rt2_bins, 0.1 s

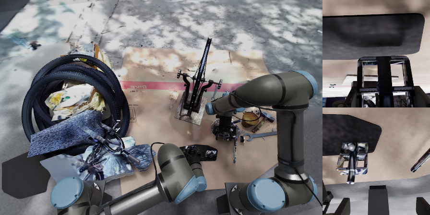R 381 -398 181, -69 1 -73, -3 -100 1, 87. L 345 -184 84, 84 6 -54, -5 100 3, 75. Camera -101 22 1313, 55 0 -84, 1 -100 0

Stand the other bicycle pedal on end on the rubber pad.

0 128 128 128 128 128 128 0 128 128 124 128 128 128 154
